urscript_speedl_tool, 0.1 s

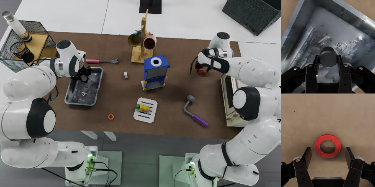R 461 1023 650, 0 100 -2, 100 0 -2, 67. L -368 982 552, -1 100 0, 87 1 49, 40. Camera 1045, 1 91 41, 100 -1 0

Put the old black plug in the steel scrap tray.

speedl(in_tool([-0.005, 0.001, 0.027, 0.04, 0.04, -0.06]), a=5) # right
rq_move(58) # right
speedl(in_tool([0.000, 0.000, 0.000, 0.00, 0.00, 0.00]), a=5) # left
rq_move(255) # left
